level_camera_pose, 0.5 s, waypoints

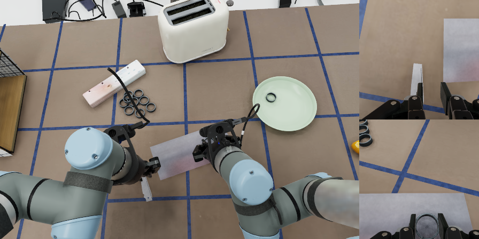R 43 775 289, -20 79 58, 95 0 32, 31. L -142 749 183, 12 99 11, 94 -15 31, 26. Camera 813, -5 90 42, 100 6 0
R511694322480579558595500532031 L464687296512599511594485531026

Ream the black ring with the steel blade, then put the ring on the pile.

R511694322480579558595500532001 L463687290500600499595501532026
